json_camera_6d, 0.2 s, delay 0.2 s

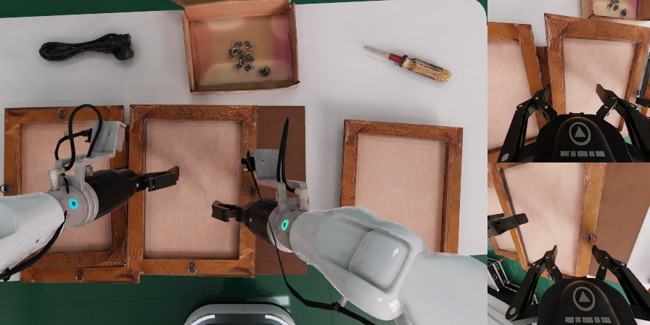R -13 85 754, -33 -2 94, 94 0 33, 82. L -180 15 766, 25 -18 95, 97 2 -25, 103. Camera 856, 1 -7 -100
{"right": {"position": [-0.013, 0.085, 0.754], "rotation": [0.006, -1.000, -0.022, 0.943, -0.002, 0.332], "gripper": 0.082}, "left": {"position": [-0.180, 0.015, 0.766], "rotation": [-0.026, -0.983, -0.180, 0.968, 0.020, -0.250], "gripper": 0.103}}

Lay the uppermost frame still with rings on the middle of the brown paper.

{"right": {"position": [0.035, 0.072, 0.771], "rotation": [0.010, -0.999, -0.043, 0.939, -0.006, 0.343], "gripper": 0.088}, "left": {"position": [-0.058, 0.016, 0.782], "rotation": [0.004, -0.984, -0.180, 0.949, 0.060, -0.308], "gripper": 0.098}}
